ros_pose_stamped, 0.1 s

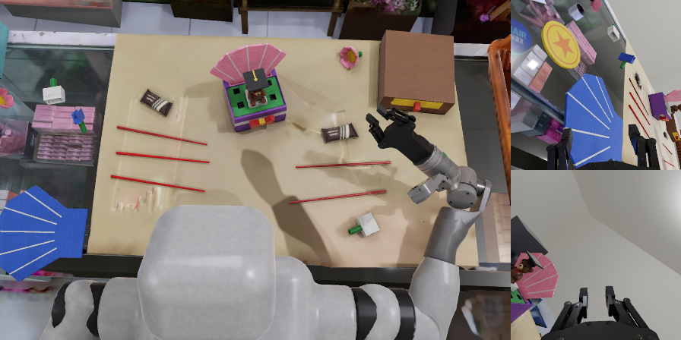R 380 -272 234, 46 78 42, 25 -57 79, 22. L 92 581 81, 88 -27 -38, 21 -50 84, 70. Camera 2 -45 1040, 31 1 -95, 2 -100 -1
right_pose: {position: {x: 0.3801, y: -0.2725, z: 0.2341}, orientation: {x: 0.271, y: 0.465, z: 0.843, w: 0.002}}
right_gripper: {position: 0.0221}
left_pose: {position: {x: 0.0918, y: 0.5805, z: 0.0807}, orientation: {x: 0.759, y: 0.341, z: 0.418, w: 0.364}}
left_gripper: {position: 0.0701}

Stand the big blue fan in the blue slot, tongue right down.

right_pose: {position: {x: 0.3800, y: -0.2724, z: 0.2340}, orientation: {x: 0.272, y: 0.466, z: 0.842, w: 0.002}}
right_gripper: {position: 0.0232}
left_pose: {position: {x: 0.0900, y: 0.5809, z: 0.0787}, orientation: {x: 0.756, y: 0.344, z: 0.420, w: 0.366}}
left_gripper: {position: 0.0705}
